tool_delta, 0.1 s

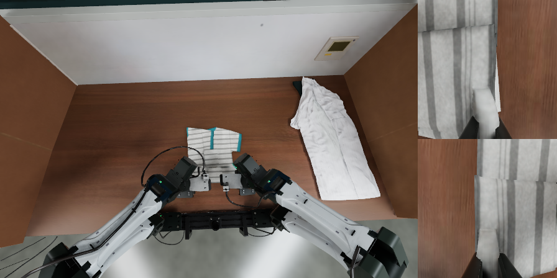R 112 717 93, -30 95 14, -6 -16 98, 11. L -71 718 86, 29 94 17, 6 16 -99, 12. Camera 804, 0 93 37, 100 1 0

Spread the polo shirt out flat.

R500500500500500500489 L500500500500500500488
